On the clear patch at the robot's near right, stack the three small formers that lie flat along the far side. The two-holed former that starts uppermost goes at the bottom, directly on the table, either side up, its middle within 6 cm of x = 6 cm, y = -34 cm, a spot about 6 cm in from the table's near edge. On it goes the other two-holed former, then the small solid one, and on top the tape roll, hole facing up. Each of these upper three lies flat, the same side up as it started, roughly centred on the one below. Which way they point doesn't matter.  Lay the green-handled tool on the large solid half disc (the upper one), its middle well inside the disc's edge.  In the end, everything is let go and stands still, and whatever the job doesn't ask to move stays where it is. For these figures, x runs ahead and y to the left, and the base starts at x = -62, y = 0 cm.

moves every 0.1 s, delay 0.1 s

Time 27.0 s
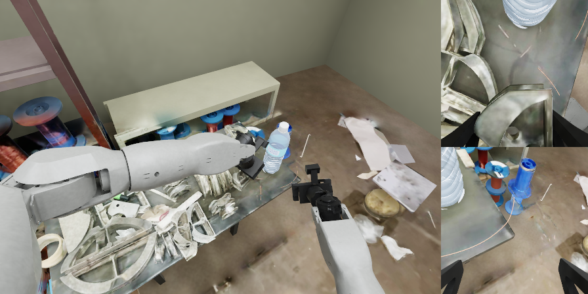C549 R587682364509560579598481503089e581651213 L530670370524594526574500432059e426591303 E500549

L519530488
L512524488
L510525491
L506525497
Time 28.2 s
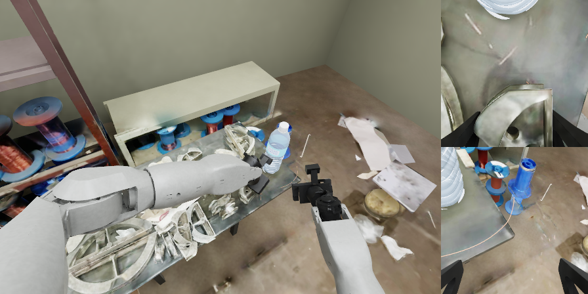C549 R587682364509560579598481503089e581651213 L537690367524593528574501433059e436603299 E500549

L503509499
L503508499
L503504499
L502502499
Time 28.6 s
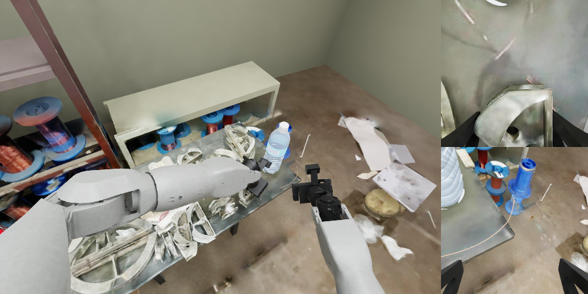C549 R587682364509560579598481503089e581651213 L537694366523593527574501433059e437604299 E500549

L502501500
hold
L502501500500500500519
L502501499500500500519
L503500499500500499517
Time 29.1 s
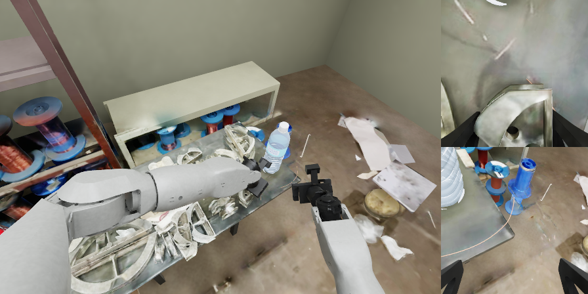C549 R587682364509560579598481503089e581651213 L537694366523593527574501433067e438604299 E500549

L502501500
hold
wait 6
L497489496
L494477493
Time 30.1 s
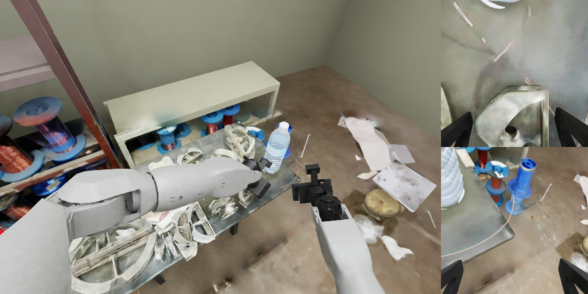C549 R587682364509560579598481503089e581651213 L538693366524593528574501433076e437604299 E500549

L489463488
L479455491
L469453499
L463456505500500502500
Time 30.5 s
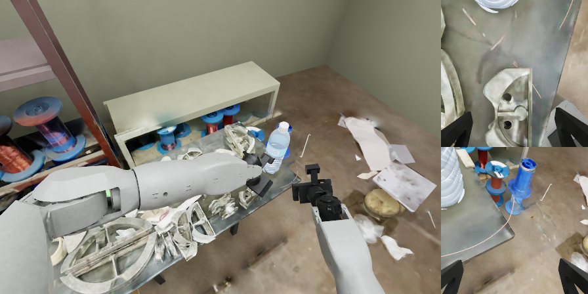C549 R587682364509560579598481503089e581651213 L536681361525593527574499433076e430601298 E500549

L460471513
L462482519500501502500e475472504
L464489519e479472505
L464491523
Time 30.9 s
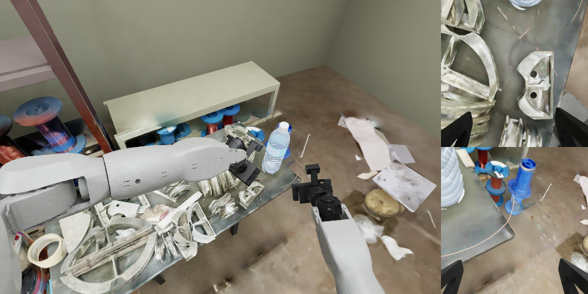C549 R587682364509560579598481503089e581651213 L522668364525594525573499431076e417591299 E500549

L465494527500500501500
L464499526
L464501524499500503500
L464501523
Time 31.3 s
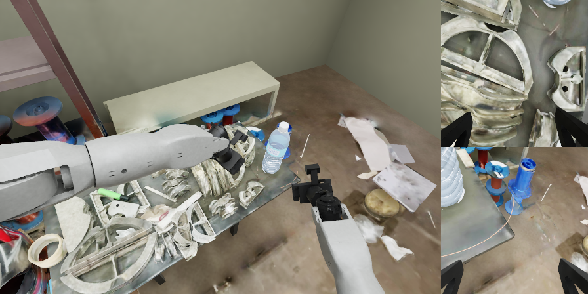C549 R587682364509560579598481503089e580651213 L512665373525593525572499431076e412585299 E500549

L465499524500500502500
L465498525500500502500
L464499525
L466499525500500502500
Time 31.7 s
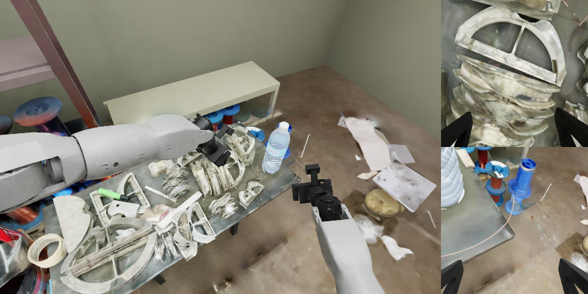C549 R587682364509560579598481503089e580651213 L498666382524595523571499430076e409580300 E500549

L466498524
L466498525500500502500e497501498
L466497525e498504498
L465502523499500501500
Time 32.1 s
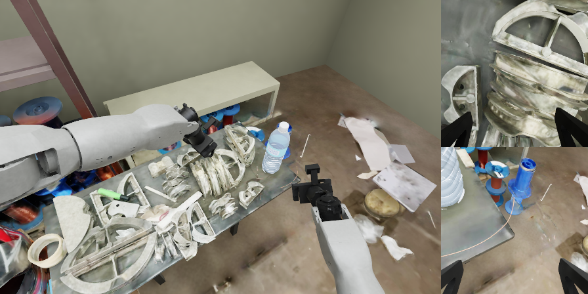C549 R587682364509560579598481503089e580651213 L486664392522595523570501428076e408577300 E500549

L465507519
L465503523499500503500
L476506523e510511502
L488509523e514519502
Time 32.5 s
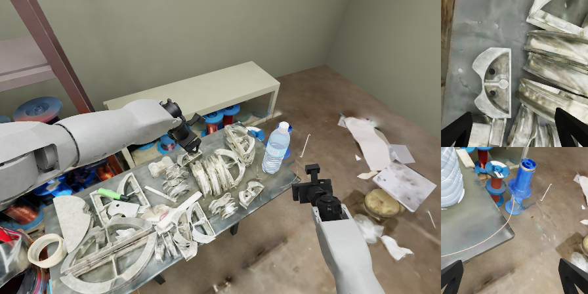C549 R587682364509560579598481503089e580651213 L472668397521596518570499428076e408576300 E500549

L496519512
L496530500497501501500
L496522499
L499512503e508515498
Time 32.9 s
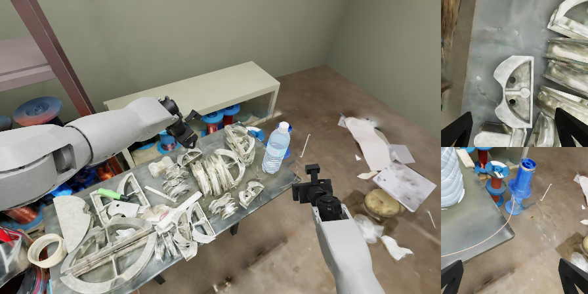C549 R587682364509560579598481503089e580651213 L469670405521596520570500428076e413580302 E500549

L501509503e507516497
L501512501
L501517495
L502515496
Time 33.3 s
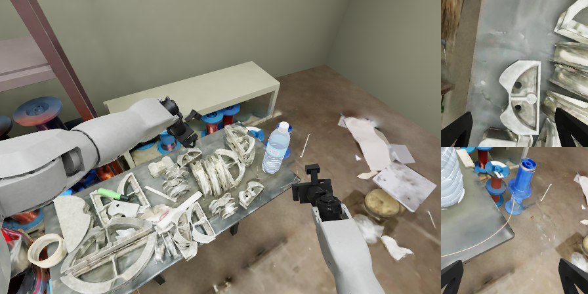C549 R587682364509560579598481503089e580651213 L468673407521596521570501428076e416584302 E500549

L502511499
L501509501
L501508499e504509498
L500506498e502508497
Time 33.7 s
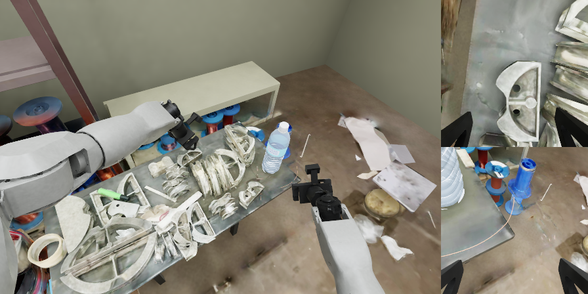C549 R587682364509560579598481503089e580651213 L469676407520596521569501428076e418586302 E500549

L500506496
L498505497
L499504498
L499504498
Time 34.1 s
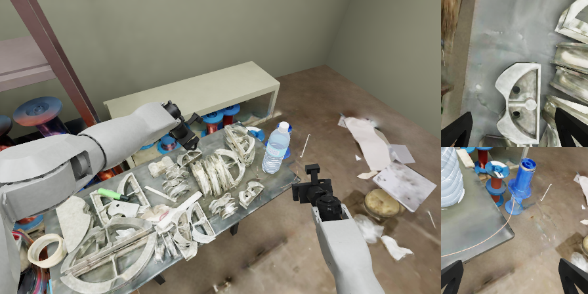C549 R587682364509560579598481503089e580651213 L469676407521596521569501428076e419587302 E500549

L499504498
L499504497
L500504497
L499503498
L498503499
L498503499
L499503499
L500503498
L500502498
L499503499
L498503499
L499503499
L500502499
L500502499
L500502499
L500502499
L500503498
L499502499
L499502499
L503514500
L506525501
L510532500
L512531499
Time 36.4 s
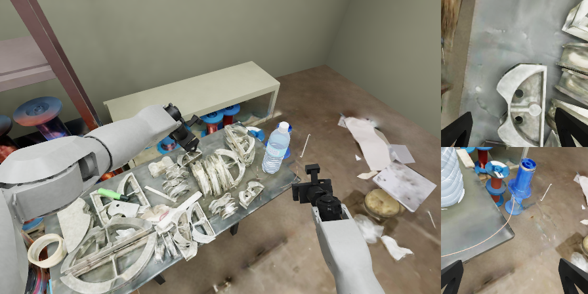C549 R587682364509560579598481503089e580651213 L469679408520596521570501429076e421589302 E500549

L509524500
L506517502
L503511502e512512498
L502510502e511512498
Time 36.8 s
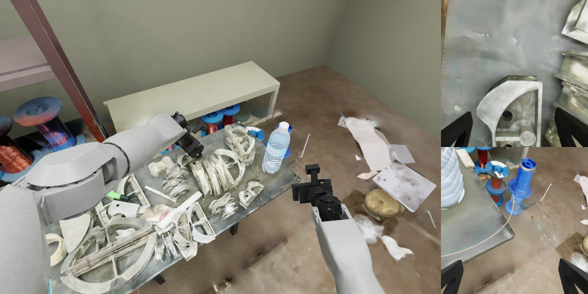C549 R587682364509560579598481503089e580651213 L473689408520596520569500428076e430594303 E500549

L502513499
L501513499
L504510500
L504509501
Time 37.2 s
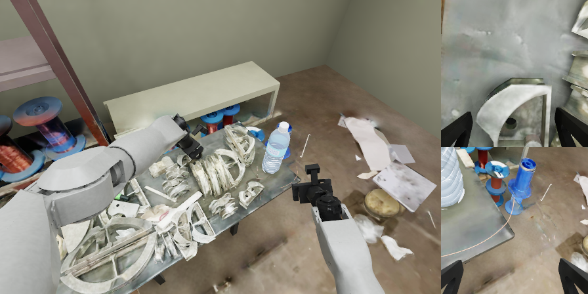C549 R587682364509560579598481503089e580651213 L473693409520596520570500429076e434597302 E500549

L503509502
L501508501
L501506499
L500503499
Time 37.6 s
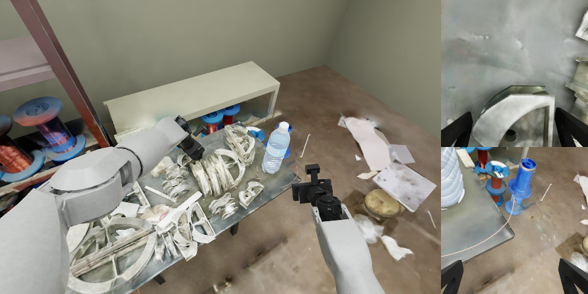C549 R587682364509560579598481503089e580651213 L474695409520596520570500429076e437598303 E500549

L499502500
L498502500
L500502500500501500460
L499502500500501500460
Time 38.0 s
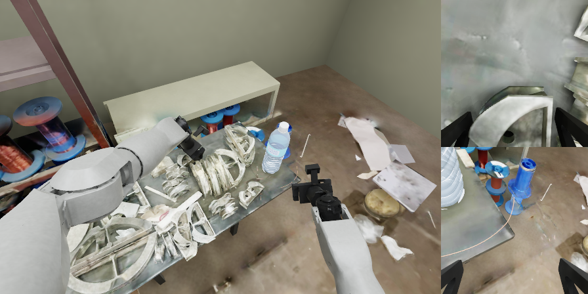C549 R587682364509560579598481503089e580651213 L474695409520596520570500428069e438598303 E500549

L500501500500500500460
L500501500500500500460
L499502500500500500460
hold
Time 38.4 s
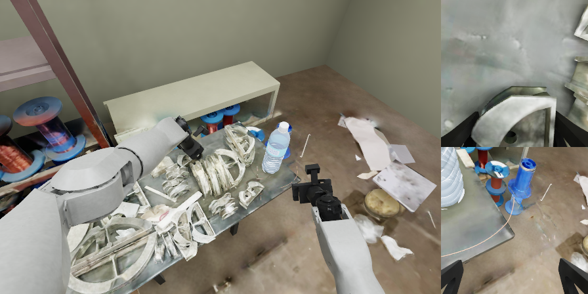C549 R587682364509560579598481503089e580651213 L474695409520596520570500428062e437598303 E500549

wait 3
L500488500
L500475500
L501457500
L497440505
L508434502
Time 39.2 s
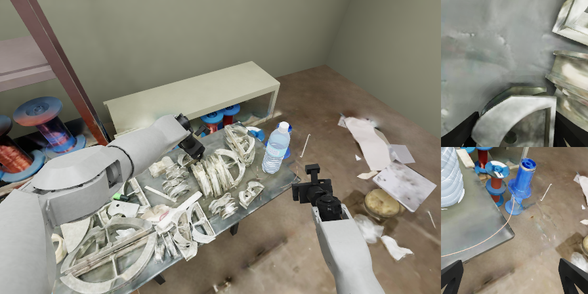C549 R587682364509560579598481503089e580651213 L476688406519597517568499427062e430595302 E500549

L517438496503499500490
L526461486
L530482481500500499490
L531490479
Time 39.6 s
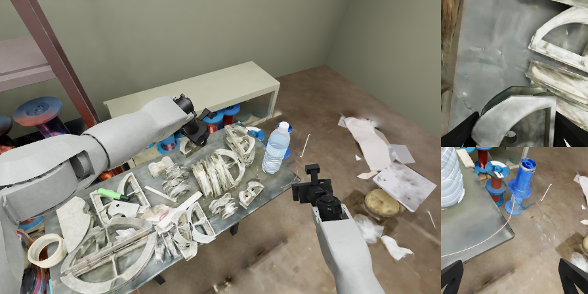C549 R587682364509560579598481503089e580651213 L482668404519596521570501429062e420588302 E500549

L517494487500500500490
L518488494
L522486495503497500490
L530490485
